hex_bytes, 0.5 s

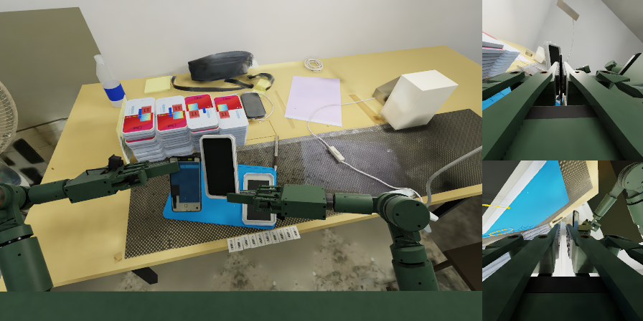R -16 502 299, -96 20 19, -26 -52 -81, 9. L -160 422 331, 98 -9 20, 13 -51 -85, 4. Base. Head 0 50. Camera 588, 0 77 64, 100 0 0

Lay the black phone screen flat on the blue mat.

84D82883783E88BA61F6B7B76C079194C7A357EFFF800800800800800
